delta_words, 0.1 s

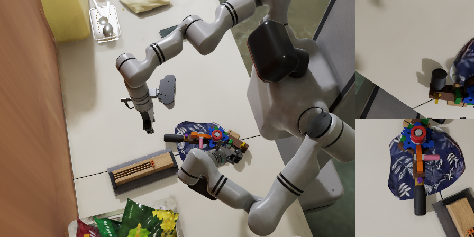R -87 1201 587, 11 99 -2, -5 -2 -100, 37. L 179 1236 505, 44 77 46, -83 16 53, 40. Camera 1385, 0 89 45, 100 0 0

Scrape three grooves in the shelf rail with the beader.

done
